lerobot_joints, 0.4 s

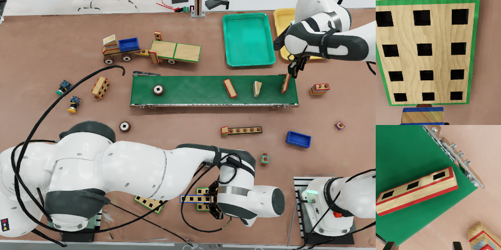R joints 12 11 3 -119 -12 114 -24, 491 -425 177, -21 -22 -95, 73 -68 0, 48. L joints -76 43 -21 -86 12 96 -9, -25 -33 88, 1 50 -86, -100 1 0, 31. Camera -22 4 1024, 31 4 -95, 1 -100 -4
{"right_j1.pos": 12.4, "right_j2.pos": 11.4, "right_j3.pos": 3.4, "right_j4.pos": -118.9, "right_j5.pos": -11.9, "right_j6.pos": 114.5, "right_j7.pos": -24.4, "right_grip.pos": 54, "left_j1.pos": -75.9, "left_j2.pos": 43.1, "left_j3.pos": -20.6, "left_j4.pos": -86.2, "left_j5.pos": 12.1, "left_j6.pos": 96.4, "left_j7.pos": -9.3, "left_grip.pos": 35}

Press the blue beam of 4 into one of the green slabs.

{"right_j1.pos": 12.4, "right_j2.pos": 11.4, "right_j3.pos": 3.4, "right_j4.pos": -118.9, "right_j5.pos": -11.9, "right_j6.pos": 114.5, "right_j7.pos": -24.4, "right_grip.pos": 54, "left_j1.pos": -75.8, "left_j2.pos": 43.6, "left_j3.pos": -20.9, "left_j4.pos": -85.9, "left_j5.pos": 12.2, "left_j6.pos": 96.5, "left_j7.pos": -9.6, "left_grip.pos": 0}
